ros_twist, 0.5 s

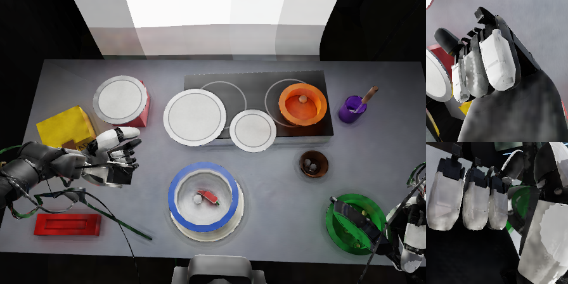R 156 -379 131, -66 74 -12, -8 9 99, 15, tips 44 93 65, 46 50 70, 26 75 5, 39 74 -10, 51 73 -28. L 440 212 144, 81 -56 -16, -13 9 -99, 25, tips 19 -97 76, 19 -46 77, 18 -73 13, 35 -73 3, 51 -72 -7. Camera 150 -8 870, 36 4 -93, 2 -100 -4

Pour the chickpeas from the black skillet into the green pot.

right_twist: {linear: {x: -0.021, y: 0.025, z: 0.000}, angular: {x: -0.24, y: -0.22, z: 0.00}}
right_gripper: {position: 0.000}
right_thumb: {thumb_x: 0.000, thumb_y: 0.000, thumb_z: 0.000}
right_index: {index_x: 0.000, index_y: 0.000, index_z: 0.000}
right_middle: {middle_x: 0.000, middle_y: 0.000, middle_z: 0.000}
right_ring: {ring_x: 0.000, ring_y: 0.000, ring_z: 0.000}
right_little: {little_x: 0.000, little_y: 0.000, little_z: 0.000}
left_twist: {linear: {x: 0.000, y: 0.000, z: 0.000}, angular: {x: 0.00, y: 0.00, z: 0.00}}
left_gripper: {position: 0.028}
left_thumb: {thumb_x: 0.000, thumb_y: 0.000, thumb_z: 0.000}
left_index: {index_x: 0.000, index_y: 0.000, index_z: 0.000}
left_middle: {middle_x: 0.000, middle_y: 0.000, middle_z: 0.000}
left_ring: {ring_x: 0.000, ring_y: 0.000, ring_z: 0.000}
left_little: {little_x: 0.000, little_y: 0.000, little_z: 0.000}
